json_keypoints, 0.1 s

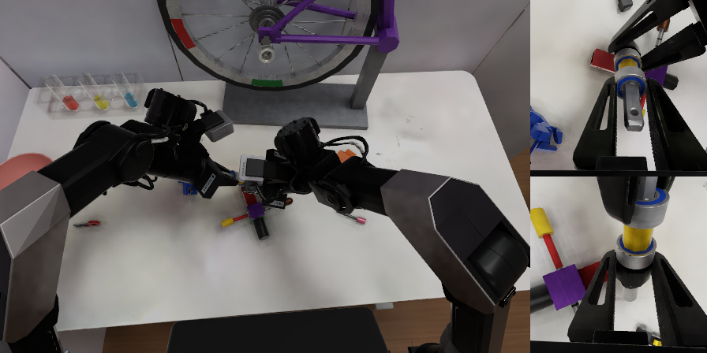R 360 10 81, 27 69 -67, 96 -15 24, 26. L 355 47 123, 11 -62 -77, -82 -50 29, 25. Camera 87 -3 696, 42 -3 -91, -7 -100 0
{"right": {"points": [327.6, -73.7, 160.8, 338.0, 13.0, 75.4, 382.0, 6.3, 86.2]}, "left": {"points": [341.9, 122.1, 216.3, 336.5, 36.0, 129.9, 373.4, 58.6, 116.9]}}

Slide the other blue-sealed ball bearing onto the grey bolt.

{"right": {"points": [327.6, -73.8, 160.7, 350.3, 11.0, 78.3, 369.5, 8.1, 83.1]}, "left": {"points": [341.9, 122.2, 216.4, 331.6, 33.1, 131.7, 378.4, 61.7, 115.3]}}
